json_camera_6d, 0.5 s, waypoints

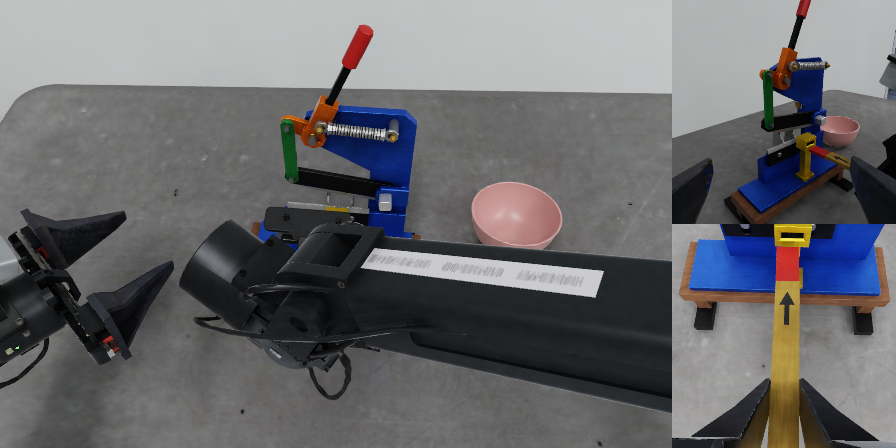R -15 83 591, 6 5 100, 100 8 -6, 16. L -181 20 532, 73 -51 45, 68 54 -50, 80. Camera 618, 0 -67 -74
{"right": {"position": [-0.015, 0.083, 0.591], "rotation": [0.078, -0.996, 0.050, 0.995, 0.075, -0.061], "gripper": 0.016}, "left": {"position": [-0.181, 0.020, 0.532], "rotation": [-0.010, -0.675, -0.738, 0.679, 0.537, -0.501], "gripper": 0.080}}

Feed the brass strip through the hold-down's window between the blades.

{"right": {"position": [-0.013, 0.079, 0.591], "rotation": [0.078, -0.996, 0.036, 0.995, 0.076, -0.070], "gripper": 0.000}, "left": {"position": [-0.181, 0.021, 0.532], "rotation": [-0.007, -0.672, -0.740, 0.675, 0.543, -0.500], "gripper": 0.080}}
